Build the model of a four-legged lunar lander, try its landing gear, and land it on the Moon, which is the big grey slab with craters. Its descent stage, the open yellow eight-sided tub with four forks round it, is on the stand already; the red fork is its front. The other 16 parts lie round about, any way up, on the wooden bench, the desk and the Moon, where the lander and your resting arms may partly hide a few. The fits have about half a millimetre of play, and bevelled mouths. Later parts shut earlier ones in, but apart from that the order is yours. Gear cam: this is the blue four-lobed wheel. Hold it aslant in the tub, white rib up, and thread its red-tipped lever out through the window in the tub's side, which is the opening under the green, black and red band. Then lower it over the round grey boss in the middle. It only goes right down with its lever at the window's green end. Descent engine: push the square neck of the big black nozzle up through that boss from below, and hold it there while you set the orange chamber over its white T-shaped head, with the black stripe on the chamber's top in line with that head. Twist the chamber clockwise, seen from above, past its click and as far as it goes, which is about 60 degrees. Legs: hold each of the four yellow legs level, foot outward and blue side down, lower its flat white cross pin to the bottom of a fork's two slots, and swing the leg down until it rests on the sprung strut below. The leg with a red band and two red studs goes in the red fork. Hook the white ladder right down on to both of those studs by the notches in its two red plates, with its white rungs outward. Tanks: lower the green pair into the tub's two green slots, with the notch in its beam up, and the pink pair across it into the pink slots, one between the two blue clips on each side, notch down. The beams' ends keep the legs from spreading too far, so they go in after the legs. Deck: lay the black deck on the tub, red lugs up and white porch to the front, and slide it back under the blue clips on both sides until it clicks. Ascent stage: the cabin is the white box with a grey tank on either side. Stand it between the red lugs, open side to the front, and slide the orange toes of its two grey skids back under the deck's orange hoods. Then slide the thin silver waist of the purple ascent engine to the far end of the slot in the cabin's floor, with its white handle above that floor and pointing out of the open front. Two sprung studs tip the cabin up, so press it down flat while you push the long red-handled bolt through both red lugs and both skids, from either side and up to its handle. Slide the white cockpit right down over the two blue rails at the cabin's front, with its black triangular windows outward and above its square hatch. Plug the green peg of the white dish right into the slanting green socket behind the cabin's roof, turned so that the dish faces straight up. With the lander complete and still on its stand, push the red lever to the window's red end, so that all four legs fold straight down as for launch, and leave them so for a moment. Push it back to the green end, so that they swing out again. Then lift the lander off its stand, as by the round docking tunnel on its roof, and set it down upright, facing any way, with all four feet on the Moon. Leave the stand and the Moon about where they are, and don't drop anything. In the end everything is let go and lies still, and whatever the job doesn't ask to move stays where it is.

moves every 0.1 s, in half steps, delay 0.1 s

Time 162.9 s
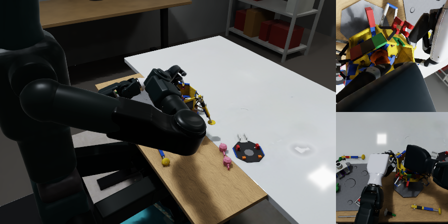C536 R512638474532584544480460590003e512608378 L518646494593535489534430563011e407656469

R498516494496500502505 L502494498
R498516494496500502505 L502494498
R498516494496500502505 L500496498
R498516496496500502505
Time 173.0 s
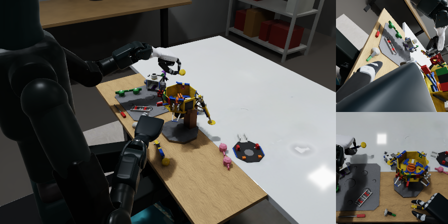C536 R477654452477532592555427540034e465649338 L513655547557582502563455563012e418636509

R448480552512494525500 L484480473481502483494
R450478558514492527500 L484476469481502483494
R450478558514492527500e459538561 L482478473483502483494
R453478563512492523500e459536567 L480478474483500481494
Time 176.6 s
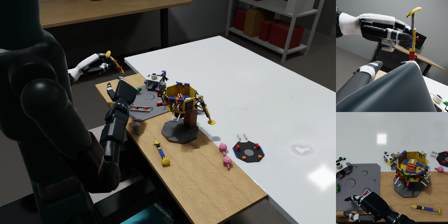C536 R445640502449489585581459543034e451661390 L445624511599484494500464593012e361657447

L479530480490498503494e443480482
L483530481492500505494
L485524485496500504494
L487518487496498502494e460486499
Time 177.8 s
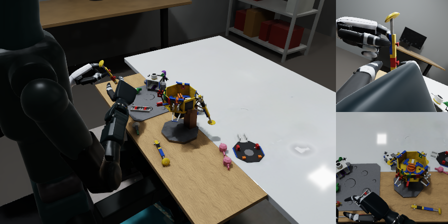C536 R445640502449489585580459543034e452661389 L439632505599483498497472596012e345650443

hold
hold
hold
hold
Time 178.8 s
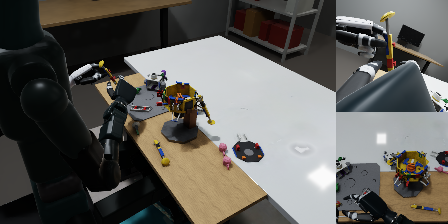C536 R445640503451490587583462542034e451661391 L439632505599484497498471596012e344650444

R485496513
R485498515498500500500
R489500511
R489500511
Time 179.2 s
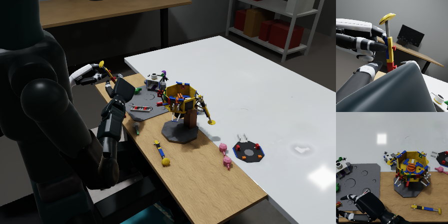C536 R444639505452489587583463541034e449661393 L439632505599484497498471596012e344650444

R489502513
R489502515e483500515
R491498509e483500511
R494498506
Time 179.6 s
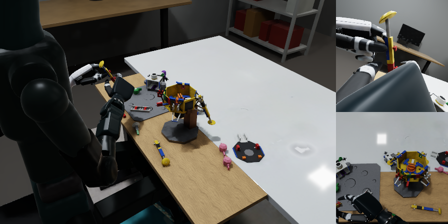C536 R443639507452490587583463541034e448661395 L439632505599484497498471596012e344650444

R494500502
R496502502
R496502502
R496502502
R496502500
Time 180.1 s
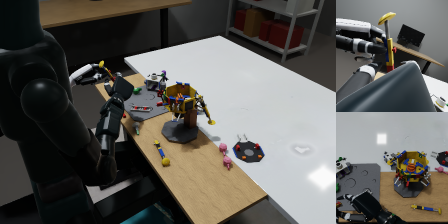C536 R442639508452490587583463542034e447661396 L439632505599484497498471596012e344650444

hold
hold
R498500500500500500462
R498500500500500500462
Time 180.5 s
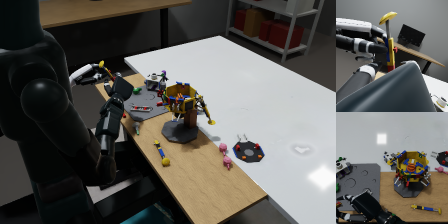C536 R442639508451490587583463542024e447661395 L439632505599484497498471596012e344650444

R500500500500500500492
R502500500500500500495
R502500500500500500495
R502500500500500500495
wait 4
L500502500498500500526
L500500500500500500526
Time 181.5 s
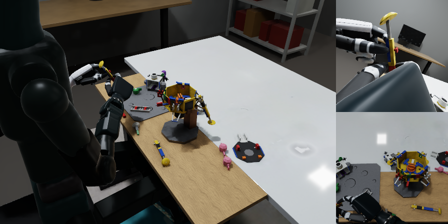C536 R441639508451490587583463542011e447661396 L439632505599484498498471596013e344650444

L500500500500500500512
L500500500500500500505e491498509
L484502501e473490512
L468506500
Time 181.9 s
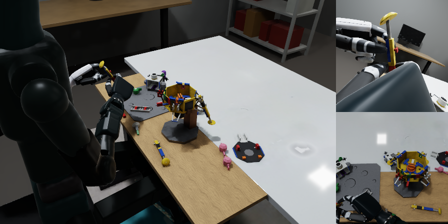C536 R442639508452490587583463542011e447661396 L438632505599484498497471596023e343649444

L460508501
L458512503
R507486488499502484495 L472508502e456478519
R516472477498504470495 L488506503e466484526
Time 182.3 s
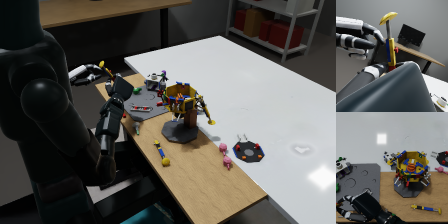C536 R442639508452491587582462542011e448661395 L432633505599484498497471596024e336646445

R530466468499508464495 L498504498
R539470467499512462495
R547478465497516462495e503504480
R551480466497518464495e489506481 Le482492523
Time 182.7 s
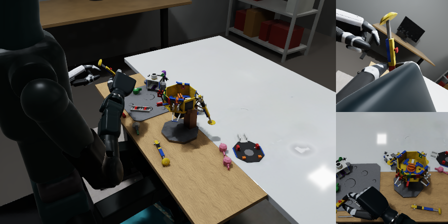C536 R447633502457505590572442538011e453660392 L431633505599484497498471596024e332644448

R551482466498520472495 Le480492529
R549486465498520472495 L502502496
R561490462498524472495e486508479
R563492463496524472495e473510480
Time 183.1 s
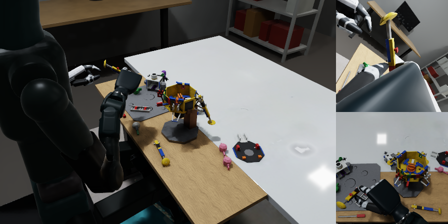C536 R458629496473514595562426528011e453661389 L431634505599484497498471596024e330643451

R555496464498524476495 Le484492525
R549494465500524476495 Le482492529
R553496464498524472495e475508480
R557498460498524472495e474508478
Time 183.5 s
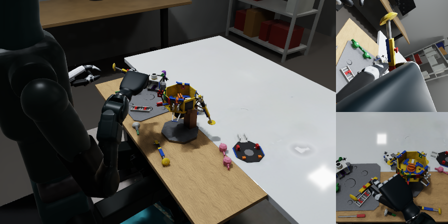C536 R470628489494520598549415520011e450662385 L431634505599484498498472596024e329643453

R547504463498522474495
R541506465498522472495 Le486492523
R526506478499512482495 Le484492525
R524512480497510484495e483504485
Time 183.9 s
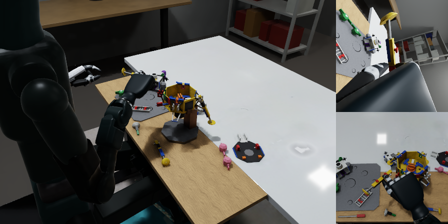C536 R479627483512519597534407514011e447663381 L431634505599484498497472596024e328642455

R528512476496514476495e481504485
R517514481495510484495
R511516487495506486495
R513514485495508482495 Le488494521
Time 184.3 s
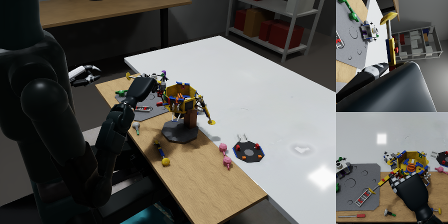C536 R483628479522519596522403514011e445664378 L431634505599485498498472596024e327642457

R511516487495508484495 Le488492523
R509518491497504492495
R506518494
R506518494498502496495e482502497
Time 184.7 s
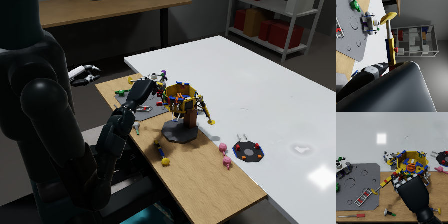C536 R485631478527519594514402515011e445664376 L431634505599485498498472596024e326641459

R506516494e478502498
R504518496 Le493494518
R498510500 Le493494518
hold
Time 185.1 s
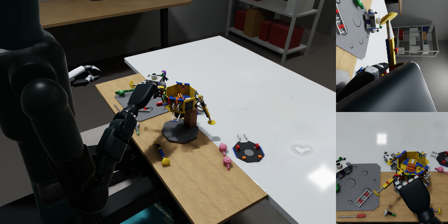C536 R486634477528519594512402516011e443664375 L431634505599485498498472596024e325640460

hold
hold
hold
L526486504498516498478
L552472508498530498478
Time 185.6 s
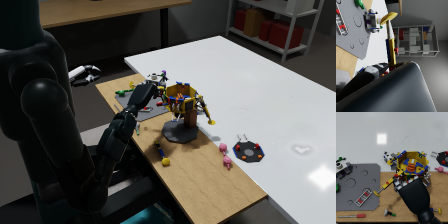C536 R486634477528519594513402516011e443664375 L431634505599484496499473596020e325640463

L546472507504524498493
L548462504504526496505
L558460498500536498505
L567448493506542496505
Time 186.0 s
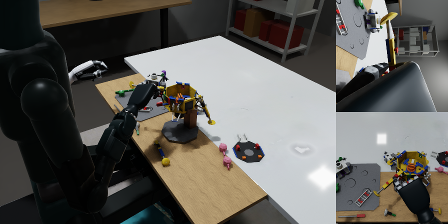C536 R486634477528519594512402516011e443664375 L440629506596483478517474595004e329642479

L567444489510542497505
L561444484510540501505
L557444482510540503505
L552444476512540503505
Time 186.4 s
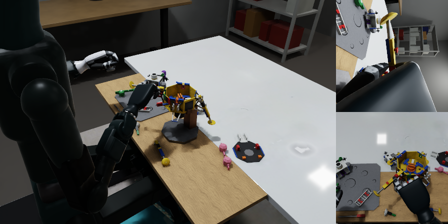C536 R486634477528519594512402516011e443664375 L453617502584484448546472584004e340640503

L550444474516538503505
L546448471516538503505
L544448471516538503505
L540450471518538505505
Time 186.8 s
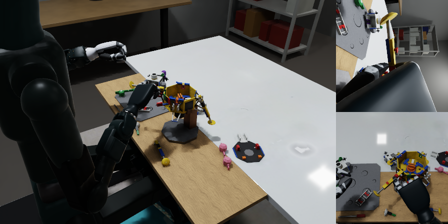C536 R486634477528519594512402516011e443664375 L462608496568492427568468566004e354633520

L538452469520536507505
L538456469521534508505
L541458467521534508505
L545466467521532510505
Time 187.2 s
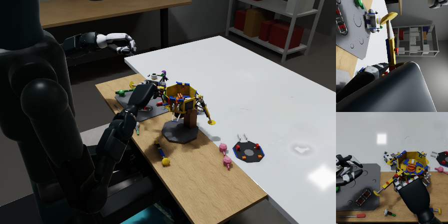C536 R486634477528519594512402516011e443664375 L468602490550504413582466546004e367625531

L547470467523530512505
L551480464525528512505
L555488462527526512505
L559502458527524514505
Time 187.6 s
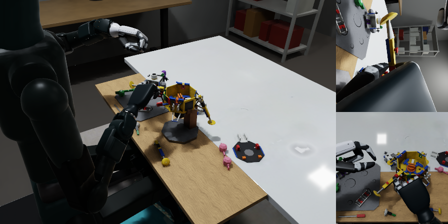C536 R486634477528519594512402516011e443664375 L476600484530523408593471523004e386615538

L563512457529522514505
L542504469518514507505
L540510469518512505505
L546532469527512512505
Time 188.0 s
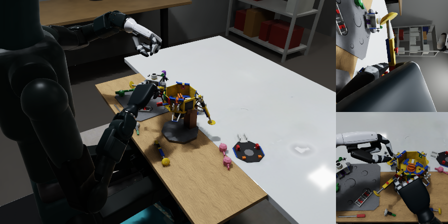C536 R486634477528519594512402516011e443664375 L486602478517540410597476507004e404608538

L536524471519510509505
L536520469521510508505
L542538471529512510505
L534528474521510508505
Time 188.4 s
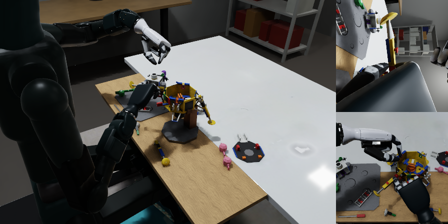C536 R486634477528519594512402516011e443664375 L493609474508556417599483498004e415603535

L534528474524508506505
L540544477533508508505
L542550475537510509505
L540546473538512507505
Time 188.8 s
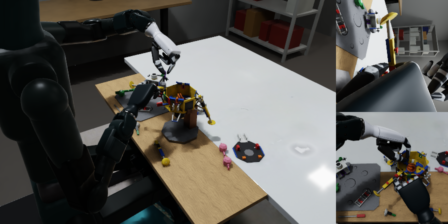C536 R486634477528519594512402516011e443664375 L501618470501572430599490491004e427597530

L537544483538510505505
L537542487538510503505
L535540493540510503505
L534536497540508503505
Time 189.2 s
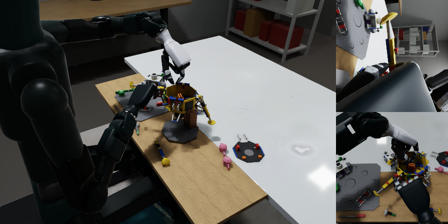C536 R486634477528519594512402516011e443664375 L509627469495588452599497484004e438592522

L528534498532508500505
L520532497524506500505
L512528499516504501505
L504526496508502503505
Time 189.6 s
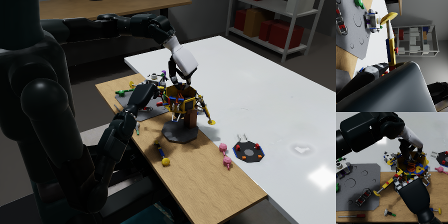C536 R486634477528519594512402516011e443664375 L514633469494596471598500480004e445588516

L500524498502500502505
L498522500500500500505
L498522500500500500505
L498516500500500502505
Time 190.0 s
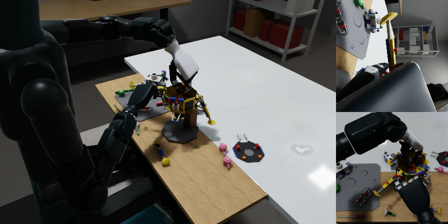C536 R486634477528519594512402516011e443664375 L514637470493596473598502480004e445589514

L496514500502500502505
L494516500502502502505
L492518501500500502505
L494514500500500502505
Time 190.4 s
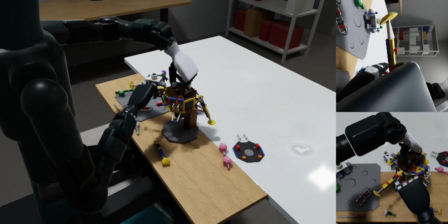C536 R486634477528519594512402516011e443664375 L514639470492596474598502480003e445590515

L494514500500500504505
L494514500500500504505
L494512498500500502505
L494512498500500502505
L494514498500502502505
L496512500502500502505
L494512500502500504505
L494512500500500502505
L496512498500500502505
L496512500500500502505
R502504500498498502495 L494512500500502502505
R502510500494496504495 L494512500502502502505
R500512500494496504495 L494512500502500504505
R502510500 L494512500500500504505
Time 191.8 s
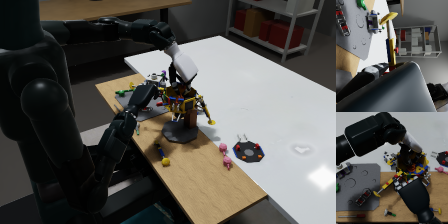C536 R486636477527522594514403518011e443664375 L514639470493596474598502479003e445591515

R500506496 L496512498500500502505
R498506494 L496512498502500502505
R500506498 L494512498500500502505
R502504504 L496512498500502502505
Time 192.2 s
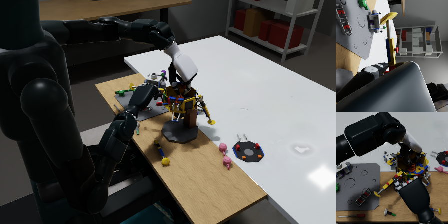C536 R486636477526522594514403519011e444664374 L514639470493596474598502479003e445591515

R502504506 L496512500500500502505
R501504508 L494512498502500502505
R500504502 L494512498502500502505
R498502496 L496512500500500502505
